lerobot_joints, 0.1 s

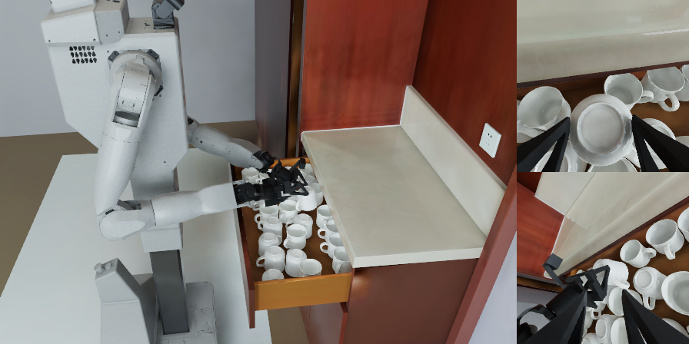R joints 20 -14 10 112 -60 -23 -7, 490 -110 254, 82 44 -35, 4 -67 -74, 39. L joints 6 16 -38 -88 34 25 -29, 592 20 159, 80 -15 -58, -18 -98 1, 66. Torso joints -42. Base. Camera 197 -1549 1342, 10 82 -56, 99 -13 0
{"right_j1.pos": 19.9, "right_j2.pos": -13.8, "right_j3.pos": 10.1, "right_j4.pos": 111.7, "right_j5.pos": -60.1, "right_j6.pos": -23.3, "right_j7.pos": -7.1, "right_grip.pos": 43, "left_j1.pos": 6.4, "left_j2.pos": 16.0, "left_j3.pos": -38.4, "left_j4.pos": -88.3, "left_j5.pos": 33.5, "left_j6.pos": 25.1, "left_j7.pos": -28.9, "left_grip.pos": 73, "t1.pos": -41.7, "forward.pos": 0.0, "left.pos": 0.0, "turn_left.pos": 0.0}

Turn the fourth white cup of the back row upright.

{"right_j1.pos": 19.9, "right_j2.pos": -13.8, "right_j3.pos": 10.1, "right_j4.pos": 111.7, "right_j5.pos": -60.1, "right_j6.pos": -23.3, "right_j7.pos": -7.1, "right_grip.pos": 45, "left_j1.pos": 4.1, "left_j2.pos": 18.0, "left_j3.pos": -37.9, "left_j4.pos": -92.3, "left_j5.pos": 33.6, "left_j6.pos": 23.5, "left_j7.pos": -27.8, "left_grip.pos": 28, "t1.pos": -41.7, "forward.pos": 0.0, "left.pos": 0.0, "turn_left.pos": 0.0}
